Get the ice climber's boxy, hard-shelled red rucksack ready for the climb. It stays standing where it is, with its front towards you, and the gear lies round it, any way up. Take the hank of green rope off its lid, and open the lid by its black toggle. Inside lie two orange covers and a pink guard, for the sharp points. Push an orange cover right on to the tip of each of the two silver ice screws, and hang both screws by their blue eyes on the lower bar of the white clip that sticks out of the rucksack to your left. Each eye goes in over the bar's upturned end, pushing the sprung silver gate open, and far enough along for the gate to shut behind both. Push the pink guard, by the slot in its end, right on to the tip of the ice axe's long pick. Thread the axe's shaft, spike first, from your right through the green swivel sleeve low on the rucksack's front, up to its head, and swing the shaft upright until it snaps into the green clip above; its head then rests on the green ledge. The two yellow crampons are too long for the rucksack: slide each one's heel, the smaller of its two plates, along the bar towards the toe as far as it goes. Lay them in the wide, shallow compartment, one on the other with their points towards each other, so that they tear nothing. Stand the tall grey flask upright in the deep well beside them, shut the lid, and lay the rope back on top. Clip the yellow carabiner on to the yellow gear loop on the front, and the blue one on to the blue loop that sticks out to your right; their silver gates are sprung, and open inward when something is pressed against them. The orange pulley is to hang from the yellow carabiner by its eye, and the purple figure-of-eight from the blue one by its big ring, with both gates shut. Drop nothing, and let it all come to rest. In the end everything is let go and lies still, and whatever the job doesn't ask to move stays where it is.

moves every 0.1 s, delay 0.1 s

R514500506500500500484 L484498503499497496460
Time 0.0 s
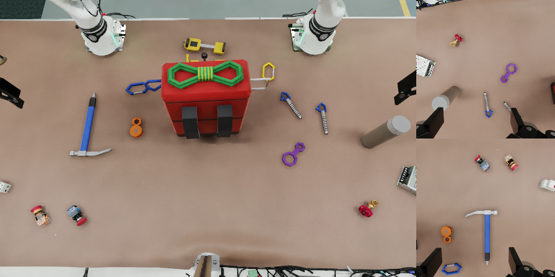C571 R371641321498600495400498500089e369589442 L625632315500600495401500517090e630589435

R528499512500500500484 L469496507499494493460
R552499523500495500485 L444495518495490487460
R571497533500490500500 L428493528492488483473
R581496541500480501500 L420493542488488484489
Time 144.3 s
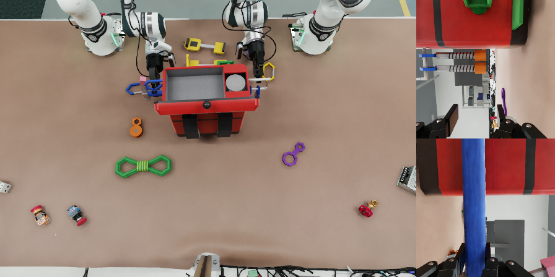C571 R444733382507506400500400494028e427612477 L558732400505502400500600502056e569613456

R518501503
R518501504
R518501504499502502490
R516502505499502502490
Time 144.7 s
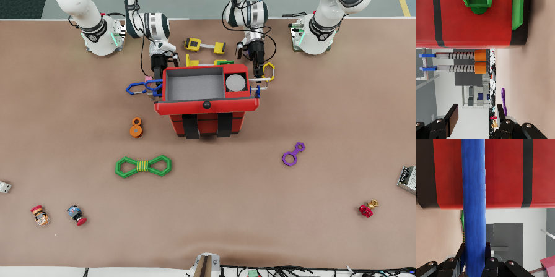C571 R450732382509505400499400495028e428613478 L558732400505502400500600502056e569613456

R515502506500503503490
R515503506500503503490
R515504507500503503490
R516504507501503502490
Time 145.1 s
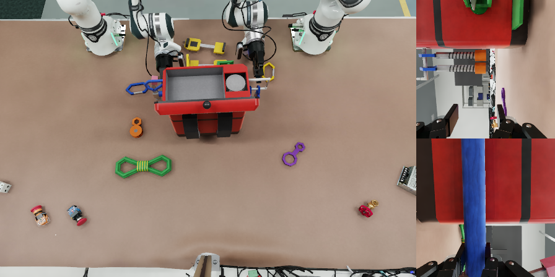C571 R456732381509504400500400496028e429614478 L558732400505502400500600502056e569613456

R519504507501503501490
R524504507501503501490
R528503507501503501490
R531504507501503501490
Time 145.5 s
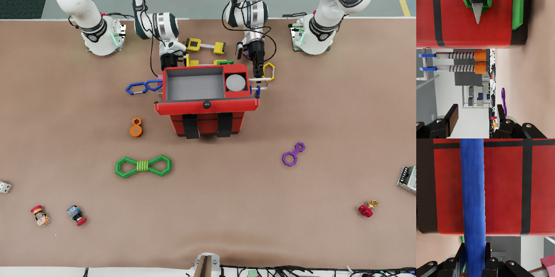C571 R463732382510503401501400497028e430616479 L558732400505502400500600502056e569613456

R531504506501504501490e507507494
R530505506502504501490e508507492
R530505504502504501490
R529505503501504501490
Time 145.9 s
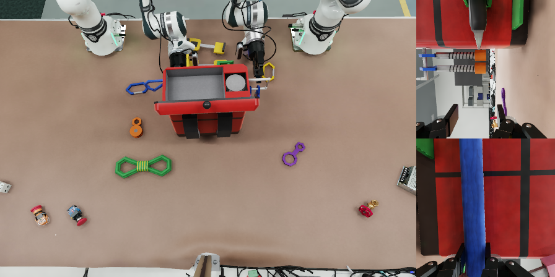C571 R473732384510503401500400497028e432618479 L558732400505502400500600502056e569613456

R528504503501505501490
R529504503501505501490
R530504503501504502490
R530504503501504502490
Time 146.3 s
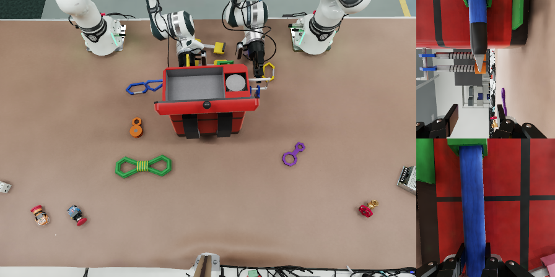C571 R483732384510503401500400497028e434620478 L558732400505502400500600502056e569613456

R529505502501504501490
R529505502502505501490
R530505502502505501490
R529504502502505501490
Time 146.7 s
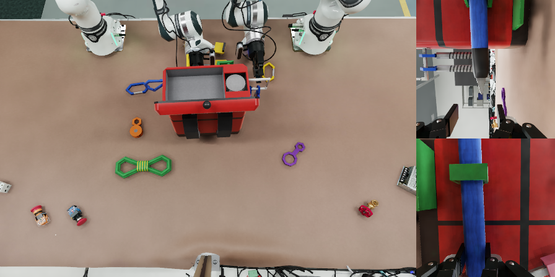C571 R493732385510503401500400497028e436624478 L558732400505502400500600502056e569613456

R526504502502504501490
R518504501502504501490
R514504501502504502490
R512503501502504502490
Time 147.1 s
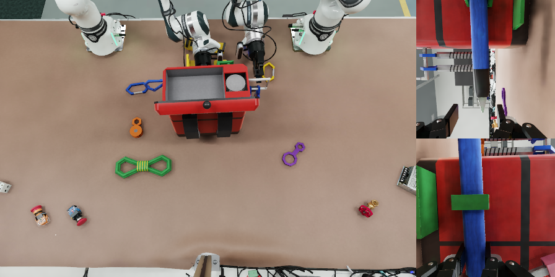C571 R500732385510502401500400498029e438627478 L558732400505502400500600502056e570613456

R511503502502505502490
R508503501502505501490
R507503501502504501490e504503489
R506503501502504501490e503502489
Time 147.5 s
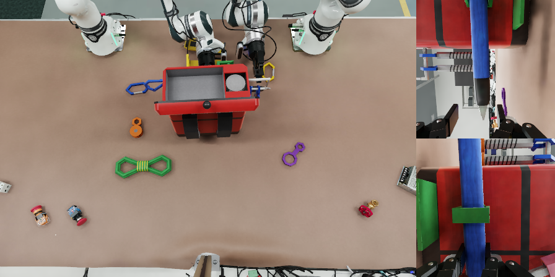C571 R503732385510502401500400498028e439628478 L558732400505502400500600502056e570613456

R507503501502504502490
R508503500502504502490
R508503500502504502490
R505503500502504502490
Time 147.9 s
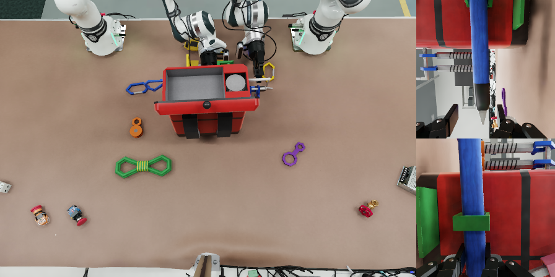C571 R506732385510502400500400498028e439629477 L558732400505502400500600502056e570613456

R502503500502504502490
R499503501502504502490
R498503501502504502490
R497503501503504502490
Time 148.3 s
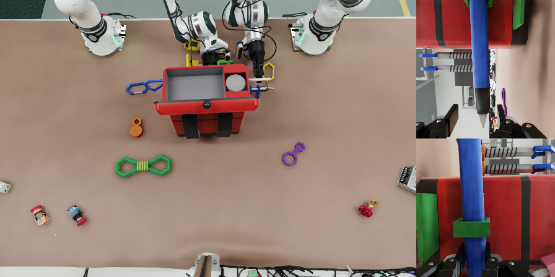C571 R507732385509502400500400498028e440630476 L558732400505502400500600502056e570613456

R498503500503503501490
R498502500502502501490
R498501500
R498501500
